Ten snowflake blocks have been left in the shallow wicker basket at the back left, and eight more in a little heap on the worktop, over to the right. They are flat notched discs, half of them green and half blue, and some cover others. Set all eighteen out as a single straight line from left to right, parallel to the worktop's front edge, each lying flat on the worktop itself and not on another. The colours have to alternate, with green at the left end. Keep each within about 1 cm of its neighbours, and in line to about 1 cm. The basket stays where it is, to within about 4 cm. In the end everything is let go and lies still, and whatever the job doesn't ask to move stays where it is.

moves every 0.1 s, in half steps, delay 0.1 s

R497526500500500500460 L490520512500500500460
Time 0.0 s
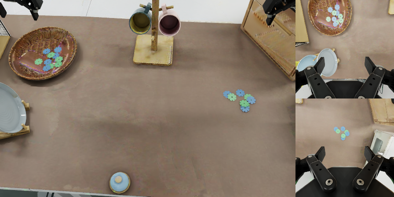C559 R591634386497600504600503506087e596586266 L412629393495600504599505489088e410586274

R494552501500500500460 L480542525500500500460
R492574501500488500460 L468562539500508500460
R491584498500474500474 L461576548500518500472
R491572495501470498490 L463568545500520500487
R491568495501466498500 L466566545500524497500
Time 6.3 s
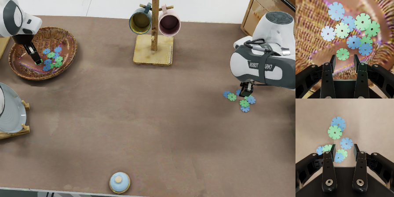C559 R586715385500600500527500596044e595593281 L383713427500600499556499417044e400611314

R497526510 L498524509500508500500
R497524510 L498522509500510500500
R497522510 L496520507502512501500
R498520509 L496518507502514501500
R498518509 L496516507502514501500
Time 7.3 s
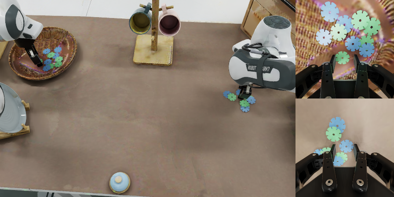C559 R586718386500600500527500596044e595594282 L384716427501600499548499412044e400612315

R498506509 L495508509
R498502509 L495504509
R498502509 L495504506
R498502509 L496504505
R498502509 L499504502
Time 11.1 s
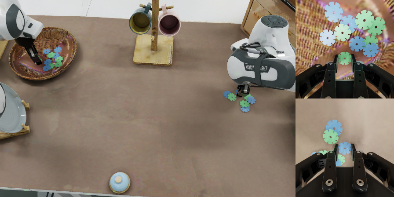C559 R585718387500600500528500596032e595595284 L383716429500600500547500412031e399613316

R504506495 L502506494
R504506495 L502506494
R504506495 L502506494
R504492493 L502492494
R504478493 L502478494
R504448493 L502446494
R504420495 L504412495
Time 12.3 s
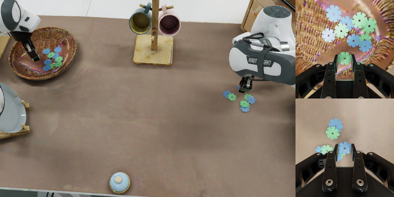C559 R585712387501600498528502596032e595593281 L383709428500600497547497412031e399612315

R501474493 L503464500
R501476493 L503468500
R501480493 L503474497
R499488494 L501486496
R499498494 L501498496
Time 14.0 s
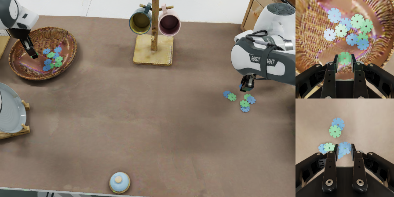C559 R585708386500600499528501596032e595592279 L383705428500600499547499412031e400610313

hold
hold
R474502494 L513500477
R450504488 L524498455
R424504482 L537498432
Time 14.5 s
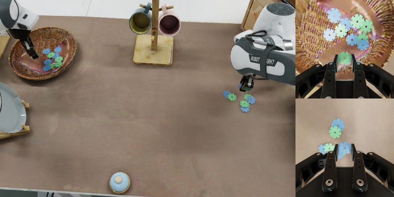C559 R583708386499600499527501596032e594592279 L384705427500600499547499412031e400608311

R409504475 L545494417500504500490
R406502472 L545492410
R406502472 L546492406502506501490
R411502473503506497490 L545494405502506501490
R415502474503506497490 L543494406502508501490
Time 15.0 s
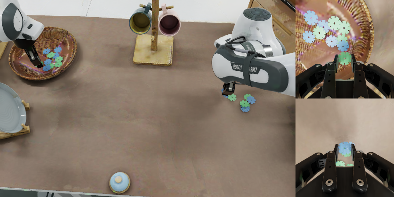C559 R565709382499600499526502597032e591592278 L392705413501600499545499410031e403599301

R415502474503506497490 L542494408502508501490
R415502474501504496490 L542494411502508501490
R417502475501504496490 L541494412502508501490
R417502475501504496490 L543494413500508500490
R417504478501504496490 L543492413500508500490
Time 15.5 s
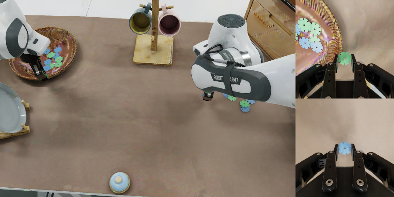C559 R545709376498600499526502597032e586591277 L401705395500600499540499408031e406591287

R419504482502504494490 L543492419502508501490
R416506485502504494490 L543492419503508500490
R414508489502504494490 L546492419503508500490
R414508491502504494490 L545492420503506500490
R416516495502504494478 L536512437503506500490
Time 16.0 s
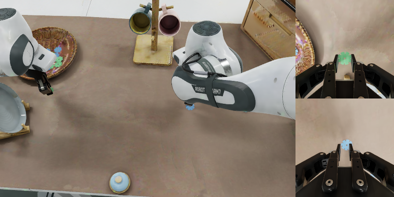C559 R530709371498600499526501596011e583592277 L408705381499600498536499407031e409587277

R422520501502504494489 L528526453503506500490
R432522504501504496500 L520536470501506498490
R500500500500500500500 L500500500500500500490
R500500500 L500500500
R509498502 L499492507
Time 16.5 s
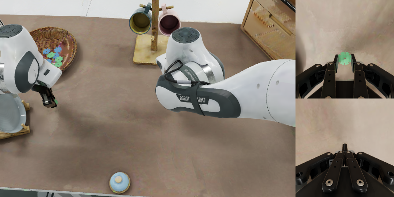C559 R522710368498600499526501596000e580593278 L411710374499600499534499406031e410585271

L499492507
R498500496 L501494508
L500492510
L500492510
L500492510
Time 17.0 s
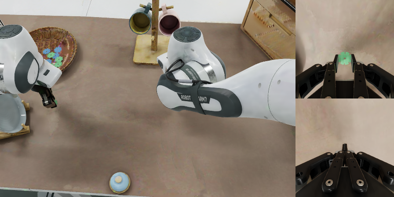C559 R521711368498600499526501596000e580593278 L411709374499600499535499406031e410585271

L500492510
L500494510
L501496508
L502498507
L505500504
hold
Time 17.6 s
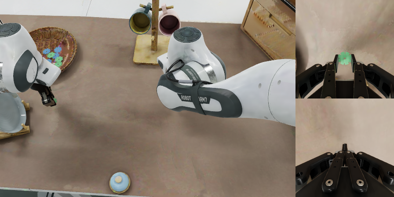C559 R522710368498600499526501596000e580593277 L411708375499600500535500406031e410585270

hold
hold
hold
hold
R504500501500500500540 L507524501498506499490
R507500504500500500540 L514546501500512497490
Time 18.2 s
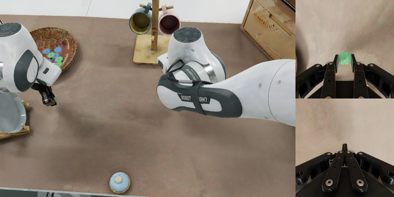C559 R522710368498600499526501596008e581593277 L411709375499600499534499406031e410585272

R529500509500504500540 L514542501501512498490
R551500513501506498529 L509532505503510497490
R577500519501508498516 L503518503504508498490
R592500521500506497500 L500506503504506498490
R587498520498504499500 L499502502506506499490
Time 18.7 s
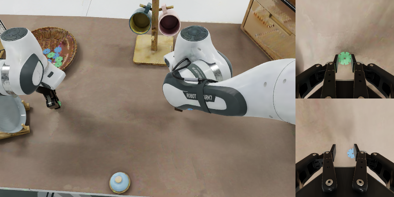C559 R530711370499600499531501595044e582592277 L413714375499600498532498405031e410586274

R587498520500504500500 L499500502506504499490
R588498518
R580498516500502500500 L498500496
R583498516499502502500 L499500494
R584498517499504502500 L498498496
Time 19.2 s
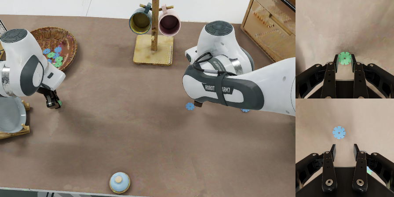C559 R547711374500600500534500594044e586591276 L413715375500600500530500405031e410586274

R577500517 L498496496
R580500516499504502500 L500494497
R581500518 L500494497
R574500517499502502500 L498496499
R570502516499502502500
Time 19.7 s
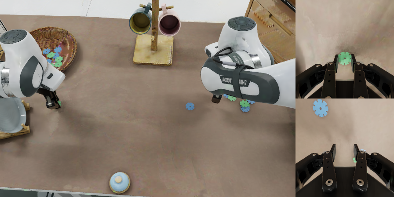C559 R563711378501600500538500592044e590590276 L412714375500600501530501405031e410586274

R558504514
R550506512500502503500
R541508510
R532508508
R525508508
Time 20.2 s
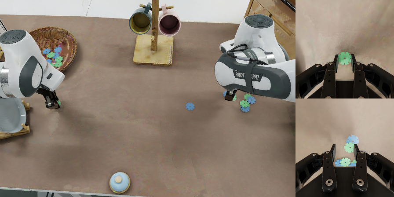C559 R573711380502600500541499591044e592590276 L412714375500600501530501405031e410586273

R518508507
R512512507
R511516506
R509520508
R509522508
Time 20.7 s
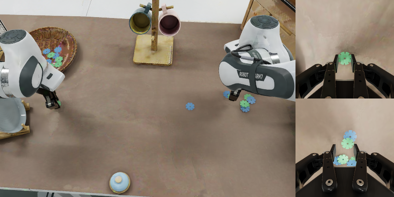C559 R576712380502600500541499591044e592590276 L412714375500600501530501405031e410586273

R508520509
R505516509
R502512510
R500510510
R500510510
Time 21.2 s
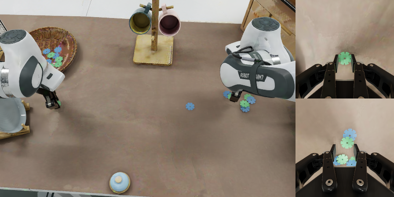C559 R577713380502600500540499591044e593591277 L412714375500600501530501405031e410586273

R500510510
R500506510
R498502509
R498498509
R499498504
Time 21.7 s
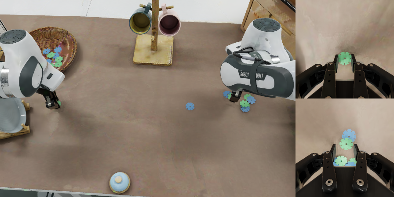C559 R577715381500600500539500592044e593591278 L412714375500600501530501405031e410586273

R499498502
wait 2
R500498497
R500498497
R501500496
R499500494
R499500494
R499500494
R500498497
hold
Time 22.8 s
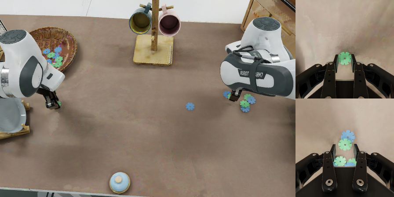C559 R577715381500600500539500592044e593592279 L412714375500600500530500405031e410586274

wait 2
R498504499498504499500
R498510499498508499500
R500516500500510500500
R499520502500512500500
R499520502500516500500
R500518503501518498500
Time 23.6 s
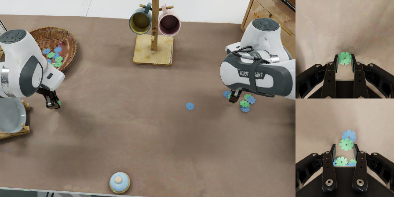C559 R577717380500600498544502590044e593592279 L412714375500600500530500405031e410586274

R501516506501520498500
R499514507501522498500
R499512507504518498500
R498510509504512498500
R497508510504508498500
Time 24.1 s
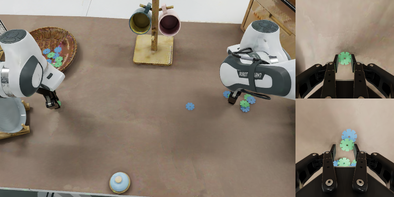C559 R577718380500600497551503586044e593592280 L412714375500600500530500405031e410586274

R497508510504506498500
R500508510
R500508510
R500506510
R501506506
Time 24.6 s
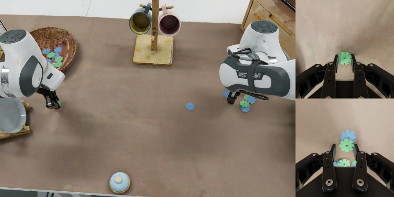C559 R577718381500600498553502585044e592593280 L412714375500600500530500405031e410586274

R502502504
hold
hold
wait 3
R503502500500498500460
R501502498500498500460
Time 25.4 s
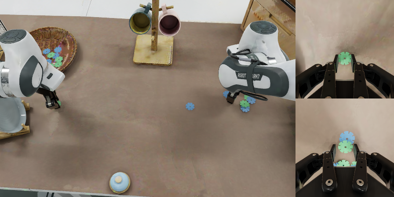C559 R577718381501600499553500585037e592593281 L412714375500600500530500405031e410586274

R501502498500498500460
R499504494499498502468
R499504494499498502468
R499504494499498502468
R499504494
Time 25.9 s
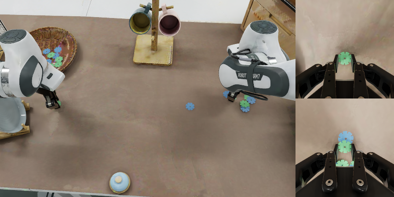C559 R577718382501600499553500585032e592593281 L412714375500600500530500405031e410586274

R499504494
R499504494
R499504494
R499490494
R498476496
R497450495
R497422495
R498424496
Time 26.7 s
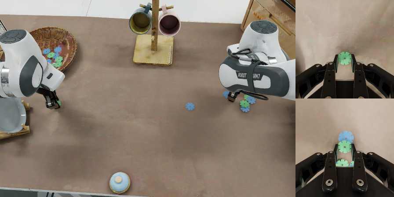C559 R577717381501600499553500585032e592592280 L412714375500600500530500405031e410586274

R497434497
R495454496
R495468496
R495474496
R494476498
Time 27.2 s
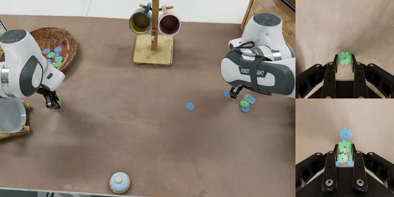C559 R577711381501600499552500585032e592591277 L412714375500600500530500405031e410586274

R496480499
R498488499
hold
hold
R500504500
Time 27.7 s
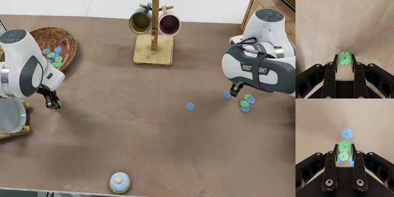C559 R577708381500600499553501585032e592590276 L412714375500600500530500405031e410586274

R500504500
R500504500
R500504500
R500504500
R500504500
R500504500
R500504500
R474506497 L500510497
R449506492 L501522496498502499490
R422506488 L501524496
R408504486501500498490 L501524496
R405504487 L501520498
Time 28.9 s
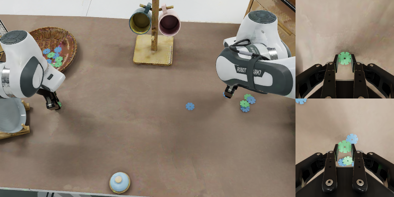C559 R566709379499600498550502586032e591590276 L412716374500600498530499405031e410586275

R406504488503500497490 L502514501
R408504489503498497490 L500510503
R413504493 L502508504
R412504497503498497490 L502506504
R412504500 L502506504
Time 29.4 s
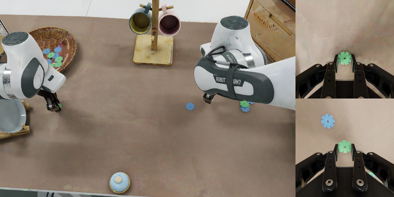C559 R548710374499600497547503588032e587591276 L412717374500600499530499405031e410586276

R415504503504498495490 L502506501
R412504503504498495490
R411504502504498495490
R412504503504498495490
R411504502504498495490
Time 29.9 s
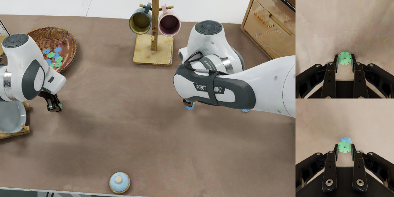C559 R531710371498600498544503590032e582593278 L412718374500600500529500404031e410586276

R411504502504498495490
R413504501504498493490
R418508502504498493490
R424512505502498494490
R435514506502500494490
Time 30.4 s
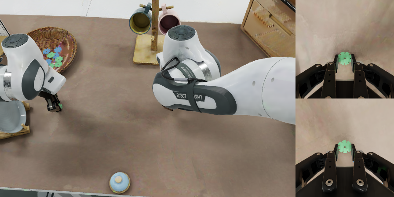C559 R516711369498600498541503591032e578595280 L413718374500600500529500404031e410586276

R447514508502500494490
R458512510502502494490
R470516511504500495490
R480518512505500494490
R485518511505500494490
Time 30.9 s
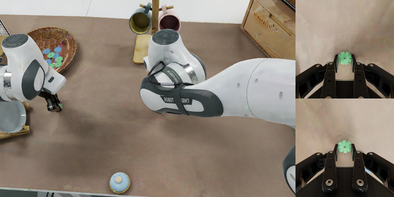C559 R508714368498600497539503592032e575598283 L413718374500600500529500404031e410586276

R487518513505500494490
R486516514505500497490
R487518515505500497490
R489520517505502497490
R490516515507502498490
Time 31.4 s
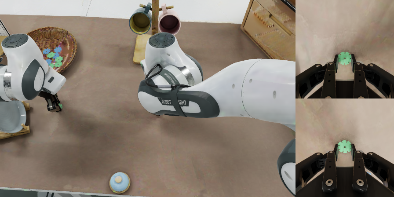C559 R507717367499600496538504592032e574599285 L413718374500600500529500404031e410586276

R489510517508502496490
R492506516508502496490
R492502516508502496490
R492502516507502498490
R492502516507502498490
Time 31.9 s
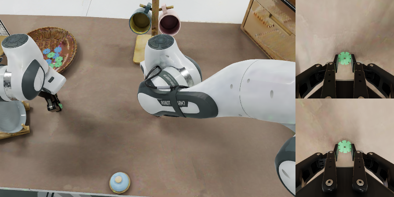C559 R507718367500600497538503592032e573600285 L413718374500600500529500404031e410586276

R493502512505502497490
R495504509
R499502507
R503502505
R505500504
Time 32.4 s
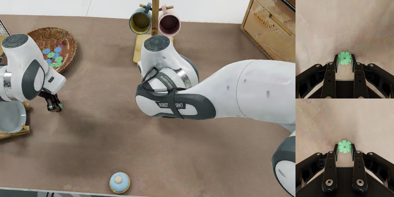C559 R505718369501600499539501592032e573600286 L413718374500600500529500404031e410586276

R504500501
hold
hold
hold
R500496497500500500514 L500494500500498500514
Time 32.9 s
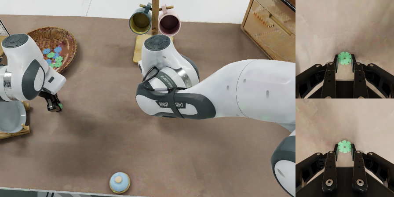C559 R506718369501600499539500592032e572600286 L413718374500600500529500404031e410586275

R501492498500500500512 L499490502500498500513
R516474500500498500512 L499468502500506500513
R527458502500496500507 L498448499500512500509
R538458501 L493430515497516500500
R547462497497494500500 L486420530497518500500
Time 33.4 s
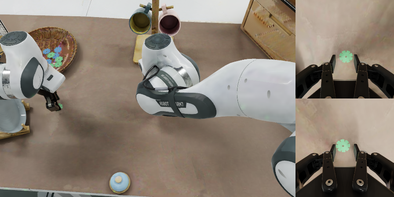C559 R507715371501600501539499592044e573600285 L413711376500600501524501403044e410586274

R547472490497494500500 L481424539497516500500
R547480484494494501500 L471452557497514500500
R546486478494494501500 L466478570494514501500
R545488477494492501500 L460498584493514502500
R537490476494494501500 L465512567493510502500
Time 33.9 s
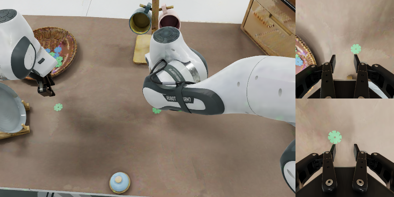C559 R513713373501600502537498593044e576598284 L409701387501600503515502401044e409587276

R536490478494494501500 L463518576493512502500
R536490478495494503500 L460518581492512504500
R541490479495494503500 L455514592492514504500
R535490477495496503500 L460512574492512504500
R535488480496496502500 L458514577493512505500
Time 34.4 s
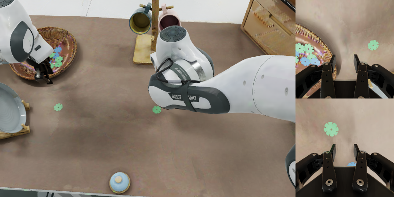C559 R518713373502600501535499594044e577597283 L405702400502600502509502400044e407591288

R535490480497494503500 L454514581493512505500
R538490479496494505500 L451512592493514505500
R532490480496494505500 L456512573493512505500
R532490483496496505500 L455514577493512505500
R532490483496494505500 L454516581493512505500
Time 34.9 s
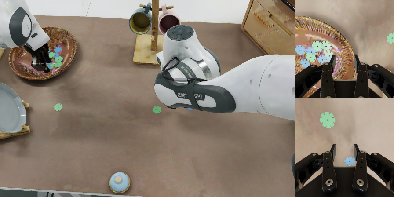C559 R523713374502600500533499594044e579596282 L401702413502600502502502400044e405597299

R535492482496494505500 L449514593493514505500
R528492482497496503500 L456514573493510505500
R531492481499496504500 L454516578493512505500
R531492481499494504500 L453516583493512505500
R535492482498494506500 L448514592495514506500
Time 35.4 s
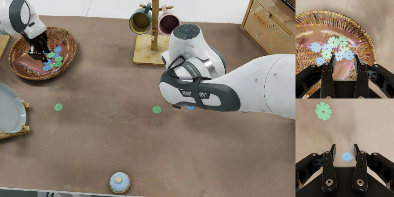C559 R527713374503600500532499595044e580595282 L397702425502600501495501400044e403605309

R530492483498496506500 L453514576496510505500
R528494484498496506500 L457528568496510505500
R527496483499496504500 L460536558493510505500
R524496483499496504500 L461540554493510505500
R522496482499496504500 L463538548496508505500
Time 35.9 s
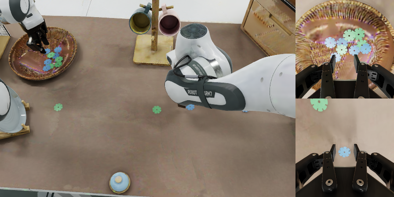C559 R532714374502600500530499595044e581595281 L393705437502600501488501401044e401616318

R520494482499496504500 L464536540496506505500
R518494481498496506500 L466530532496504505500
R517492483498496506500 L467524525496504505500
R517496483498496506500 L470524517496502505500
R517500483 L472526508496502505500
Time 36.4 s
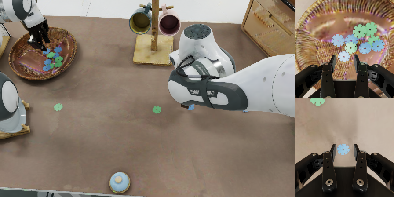C559 R533714375502600500529500596044e582594281 L391708442502600501485501401044e400622323

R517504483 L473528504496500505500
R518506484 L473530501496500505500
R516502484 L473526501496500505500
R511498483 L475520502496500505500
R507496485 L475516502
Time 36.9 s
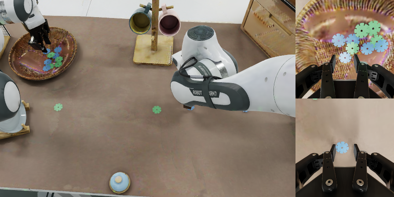C559 R536716374502600499529500596044e583594281 L391711442502600500485500401044e400625324

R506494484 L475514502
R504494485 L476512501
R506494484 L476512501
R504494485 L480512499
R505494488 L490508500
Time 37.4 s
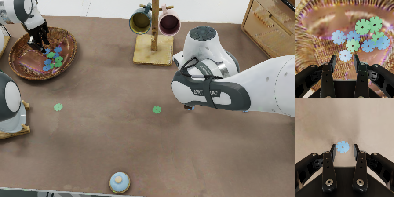C559 R536715373500600499528501596044e583594280 L388712443500600499485499401044e400626325

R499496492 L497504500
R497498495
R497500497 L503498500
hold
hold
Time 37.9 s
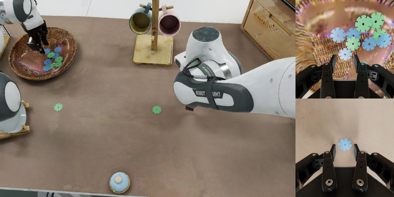C559 R536715372500600499528501596044e584593279 L388712443500600499485499401044e399627326

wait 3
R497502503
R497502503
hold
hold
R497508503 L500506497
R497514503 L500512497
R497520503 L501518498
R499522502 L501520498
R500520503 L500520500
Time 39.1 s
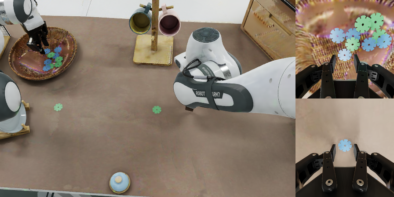C559 R536717372499600499528501596044e583593280 L388714442500600498485498401044e399628326

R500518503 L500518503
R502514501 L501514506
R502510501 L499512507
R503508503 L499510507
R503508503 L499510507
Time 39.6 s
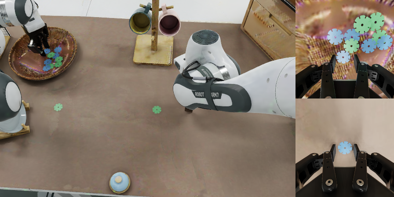C559 R536718372499600499528502596044e583594281 L388716442500600497485497401044e399628326

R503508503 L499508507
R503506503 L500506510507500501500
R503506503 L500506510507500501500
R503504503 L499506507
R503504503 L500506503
